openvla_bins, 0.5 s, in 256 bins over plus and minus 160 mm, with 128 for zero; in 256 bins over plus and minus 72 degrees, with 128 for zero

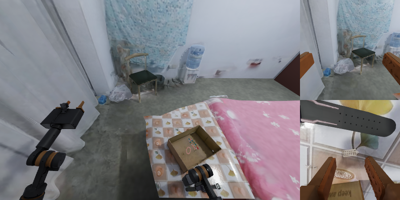R 268 528 670, 0 72 69, -96 19 -19, 30. L -421 18 575, 1 -70 71, 100 1 0, 72. Base. Camera 875, 0 -72 -69

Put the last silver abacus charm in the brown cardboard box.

129 132 129 127 128 128 106 128 128 128 128 128 128 255 128 128 128
